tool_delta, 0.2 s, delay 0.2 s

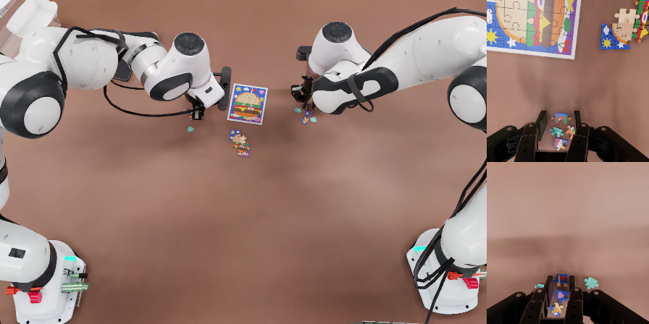R 200 1282 657, -6 100 0, 100 6 1, 26. L -127 1288 636, 0 100 0, -6 0 -100, 37. Camera 1302, 0 94 34, 100 0 0

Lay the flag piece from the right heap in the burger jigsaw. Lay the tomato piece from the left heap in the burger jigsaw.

R501498508500500500499 L501501504500500504500
